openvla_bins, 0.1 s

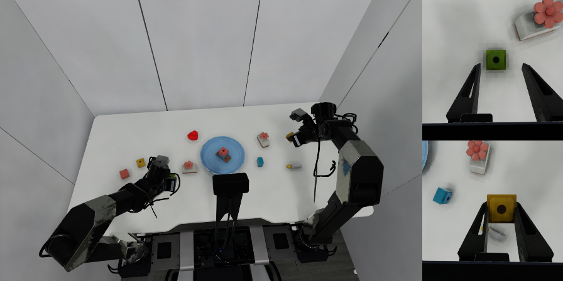R 328 -13 908, -29 7 95, 85 -44 29, 31. L -171 149 894, 16 -9 98, 97 17 -14, 55. Camera 878, -1 -56 -83

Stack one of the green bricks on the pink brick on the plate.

128 128 128 128 128 128 48 127 129 128 128 128 128 147
